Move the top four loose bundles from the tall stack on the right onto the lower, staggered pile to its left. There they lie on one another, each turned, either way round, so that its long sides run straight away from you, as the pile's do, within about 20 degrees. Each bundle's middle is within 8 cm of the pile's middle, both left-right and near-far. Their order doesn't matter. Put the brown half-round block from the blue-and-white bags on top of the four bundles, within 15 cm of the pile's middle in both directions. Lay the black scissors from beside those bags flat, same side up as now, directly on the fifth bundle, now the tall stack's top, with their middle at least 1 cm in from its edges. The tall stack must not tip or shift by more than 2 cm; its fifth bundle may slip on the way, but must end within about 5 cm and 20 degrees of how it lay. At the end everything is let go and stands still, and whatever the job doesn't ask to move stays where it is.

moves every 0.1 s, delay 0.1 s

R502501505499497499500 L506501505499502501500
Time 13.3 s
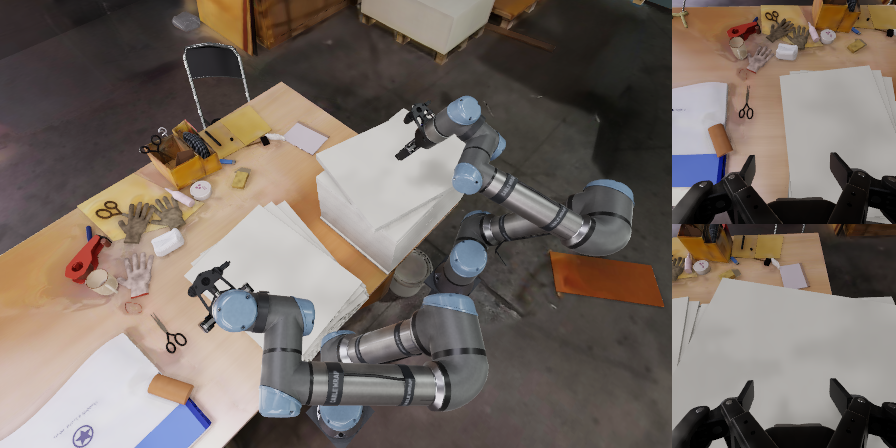C558 R556733471465587534571501570088 L425732334465588533569500573087

R505502511499493498500 L512501509499505501500
R511504524498485496500 L525503520497510503500
R516505537497477494500 L536504528496515505500
R523507553495466492500 L552506541494521507500
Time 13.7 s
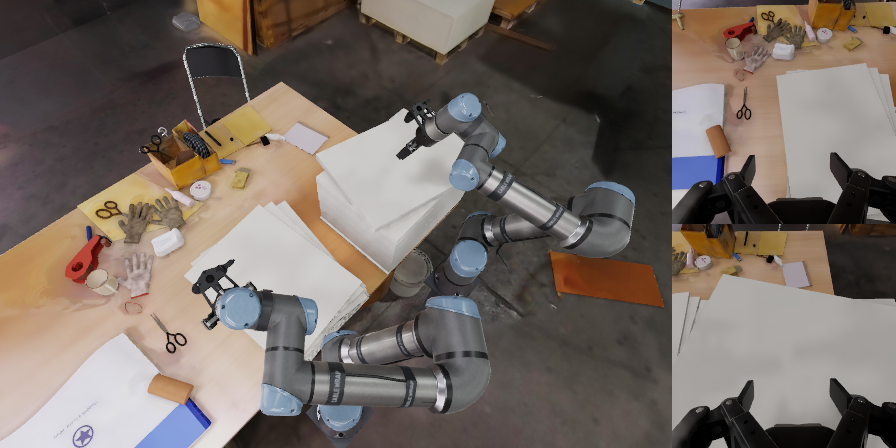C558 R558734475465589530566500576088 L429733337466588533572502569087

R529509566493458490500 L564508551492526508500
R534510576492452488500 L574509558491529509500
R537512582491449488500 L580510562490532510500
R540512586491447487500 L584510565490533511500
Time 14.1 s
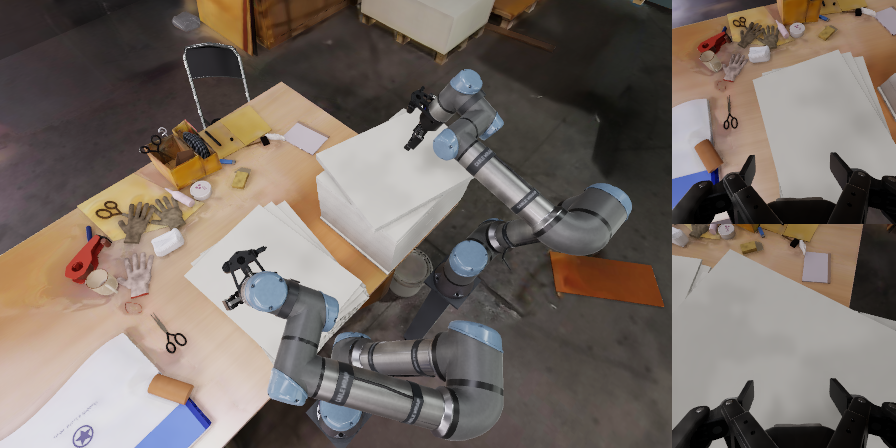C558 R565736490467593513536500593088 L444735350468588535585511551087

R541513589491445487500 L585510566490534511500
R542514589491444487500 L586510566490534511500
R542514589490444487500 L586510567491534511500
R542515588490444487500 L586511567491534511500
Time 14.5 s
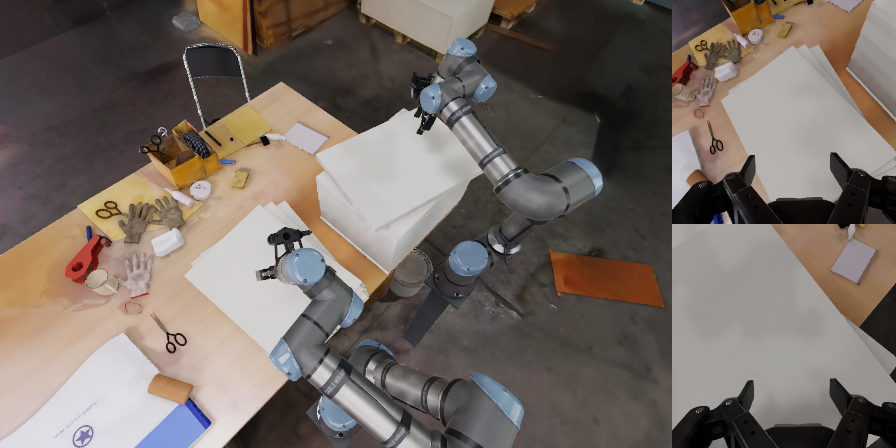C558 R574739511477597493491505599088 L464737365470588536594522524087

R543515588490445486500 L587510567491534511500
R543515588490445486500 L587509567491534511500
R543515587490445486500 L587509568490534511500
R540519582491448487500 L587510568490534511500
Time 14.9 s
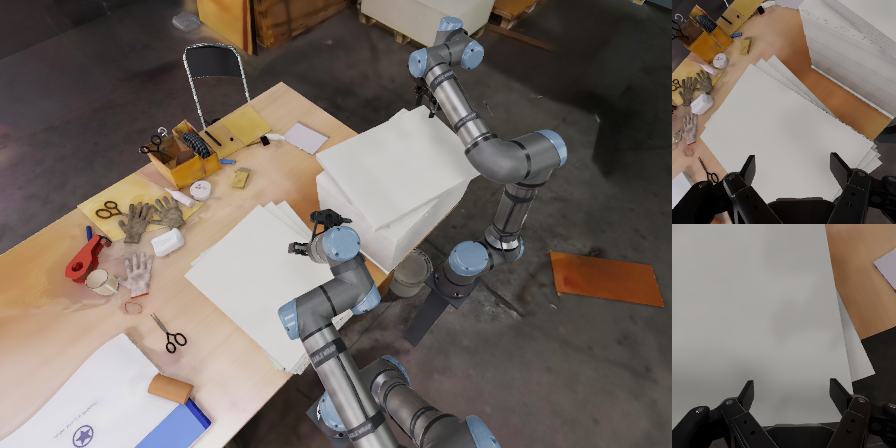C558 R584742532495598479449516585088 L485740381473589537595532495087

R537524576492452488500 L587510568490534511500
R528530556494465491500 L586511567491533511500
R519534538496476494500 L585511566491532510500
R511528522497487496500 L576517559493527508500
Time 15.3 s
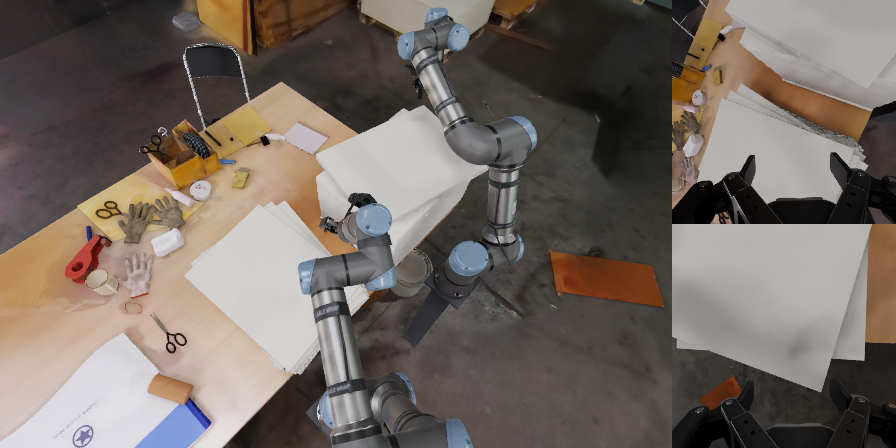C558 R592748548513596474425526560088 L505743397475589537586538466087

R506520511498493498500 L567522554494522507500
R503512506499497499500 L552526544496514505500
R502508503 L540527535498509503500
R501504501 L526521524499504502500
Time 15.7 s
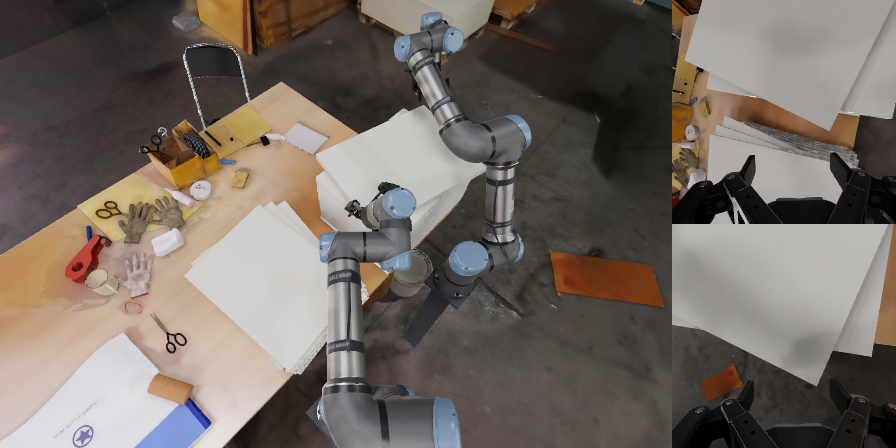C558 R594752551516595474422528555088 L520748409477590537577540450087

R501503501 L516514515
R501502501 L508508509
L504503505
L502501503
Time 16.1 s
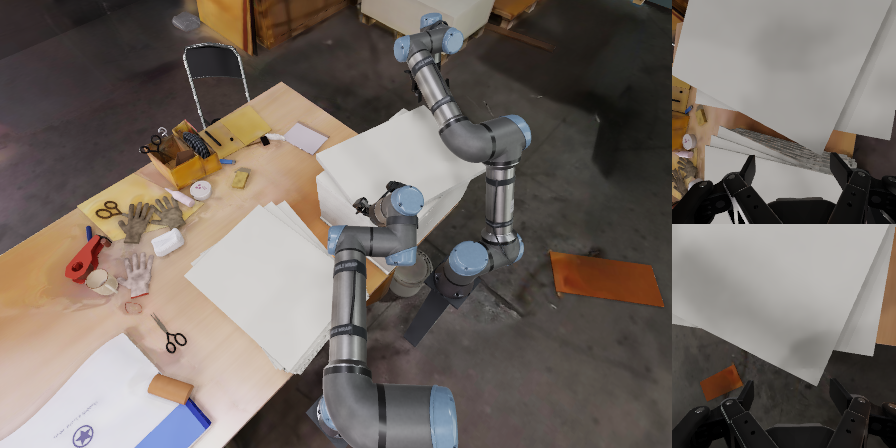C558 R594753551516595474422528555088 L524752412476590537576541449087

hold
hold
hold
hold
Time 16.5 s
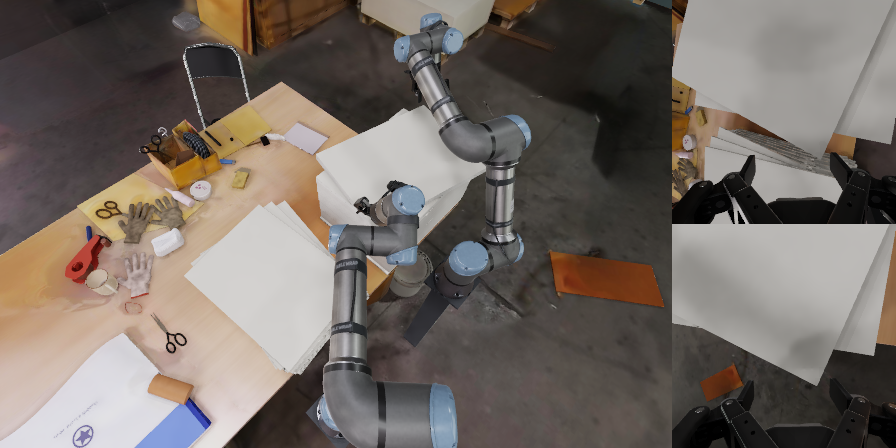C558 R594753551516595474422528555088 L525752413476590537576541449087

hold
R500502500 L500502499
R500505500 L501505498500501499500
R501514499 L500516500
R502523498 L499526502
R502530496 L497536504
R503536496 L496543506
R502532496 L496540505
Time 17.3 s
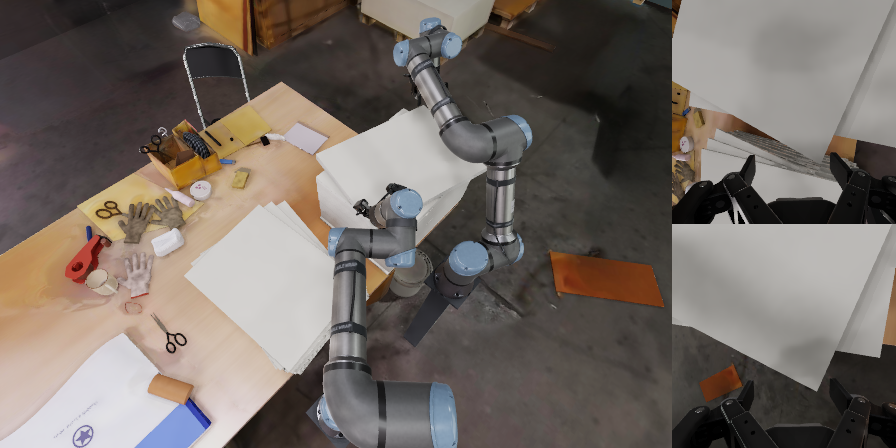C558 R594759551516595473422529555088 L524757414477590538576541449087

R502527496 L497533504
R504518494 L496523505
R505510492 L495514507
R507504491501501500500 L493507507499501500500
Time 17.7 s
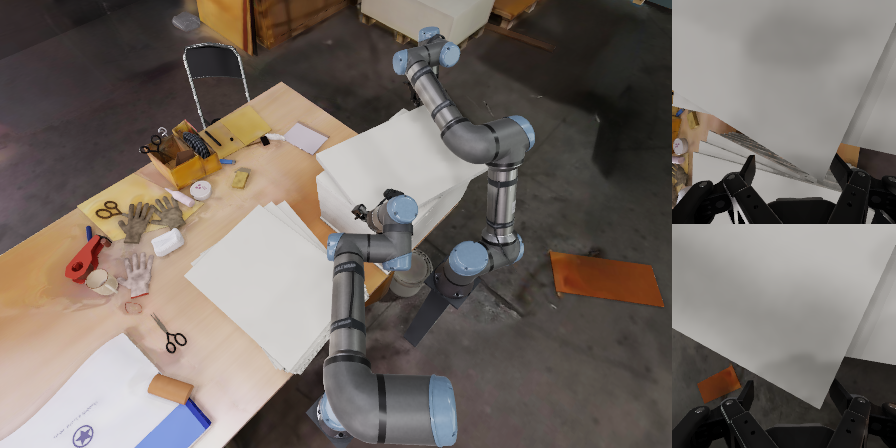C558 R595765550516595473422529555088 L523764415477590538576541449087

R509501491501502500500 L492503507499502500500
R514499490500504500500 L488501508499505500500
R517499488500507500500 L485499510500507500500
R523498484500509500500 L480498513500509500500
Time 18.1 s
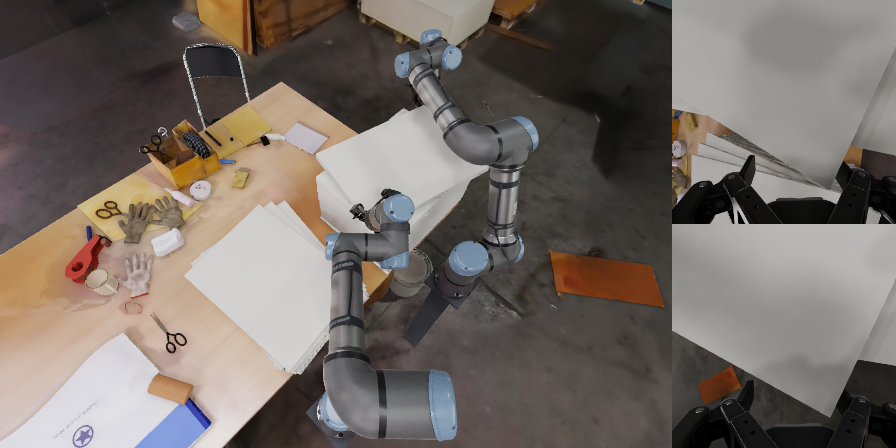C558 R597766548515595474423528557088 L521765417478590537574540446087

R526498481500511500500 L477497516501511500500
R529498478500512500500 L475497518501512500500
R530498476500513500500 L474497519501513500500
R530498475500514500500 L473497521500513500500
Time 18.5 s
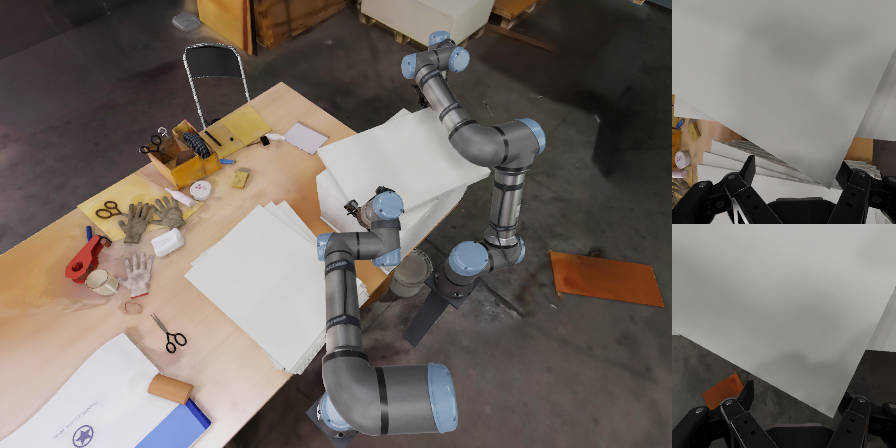C558 R603766544513595472428528564088 L516765420482590539569540440087

R529498474500514500500 L473497522500513500500
R529498473500514500500 L474497523500514500500
R528498472500514500500 L475496523501514500500
R528498471500514500500 L476496524501514500500
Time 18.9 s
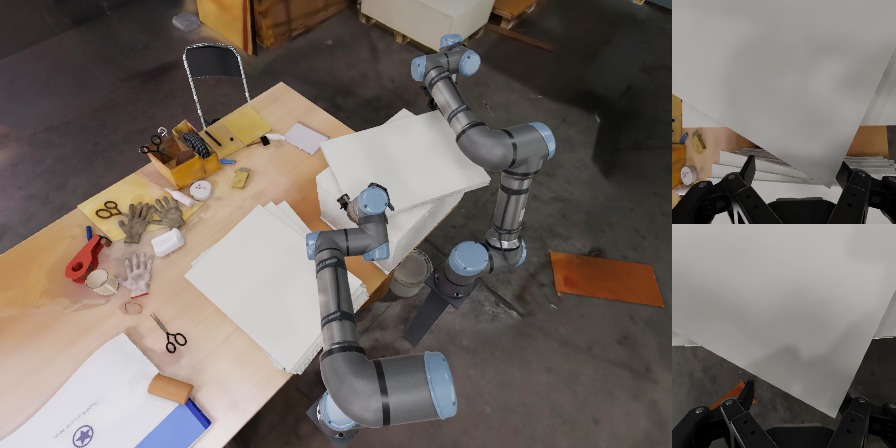C558 R610765538510595471436528572088 L510765425486590541562540432087

R527498470500514500500 L476496524501514500500
R524498473500512500500 L479497522501512500500
R520498476500511500500 L483497520500510500500
R514498482500507500500 L488497514500507500500
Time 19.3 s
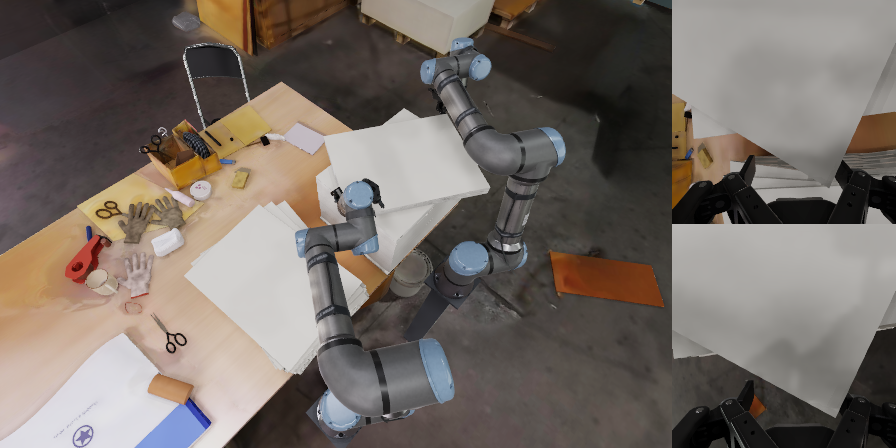C558 R617765531507595470444528578088 L504764431491590542554540426087

R509499488500505500500 L493498509500505500500
R505499492 L496499505
R502499495 L498499503
R501499497 L499499502
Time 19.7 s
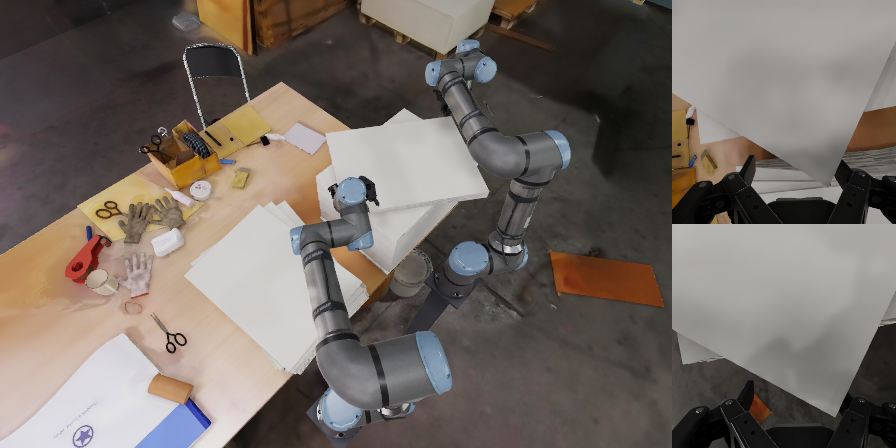C558 R619765529506595470448528580088 L503763433492590543551540424087

R500499498
R500499498
R500499498
R500500502499499503500 L499501496500498497500
R500500507499497505500 L499501492500497495500
R497502511498492512490 L502504489500493488490
